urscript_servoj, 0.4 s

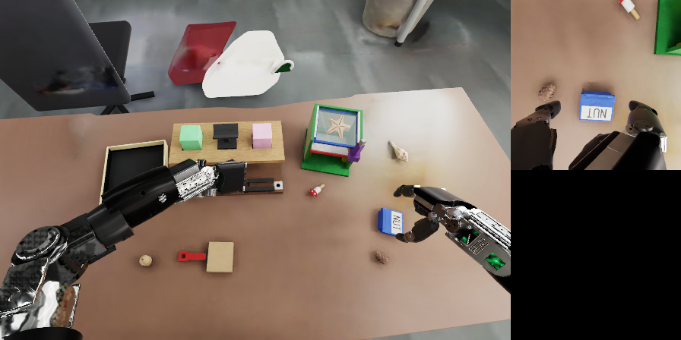R joints 15 -74 -9 -118 4 28 21, 279 -369 99, 16 23 -96, 96 -27 9, 84, tips 15 -6 150, 3 100 145, -6 34 79, -21 38 75, -39 42 75. L joints -86 30 -71 -69 -71 -28 -17, 429 14 53, 52 -4 -85, -10 -99 -2, 68, tips -46 -1 141, -35 88 137, -20 31 71, -5 35 68, 12 40 69. Camera 134 -23 667, 46 -6 -89, -12 -99 0
servoj([0.2631, -1.2873, -0.1567, -2.0656, 0.0727, 0.4938, 0.3664]) # right
rq_move(32) # right
set_thumb([0.015, -0.006, 0.150]) # right
set_index([0.003, 0.100, 0.145]) # right
set_middle([-0.006, 0.034, 0.079]) # right
set_ring([-0.021, 0.038, 0.075]) # right
set_little([-0.039, 0.042, 0.075]) # right
servoj([-1.4972, 0.5323, -1.2359, -1.2110, -1.2325, -0.4964, -0.2880]) # left
rq_move(76) # left
set_thumb([-0.046, -0.001, 0.141]) # left
set_index([-0.035, 0.088, 0.137]) # left
set_middle([-0.020, 0.031, 0.071]) # left
set_ring([-0.005, 0.035, 0.068]) # left
set_little([0.012, 0.040, 0.069]) # left

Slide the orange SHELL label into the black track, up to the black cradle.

rq_move(21) # right
servoj([-1.5107, 0.5855, -1.2093, -1.3254, -1.1723, -0.5121, -0.3730]) # left
rq_move(54) # left
set_index([-0.035, 0.089, 0.137]) # left
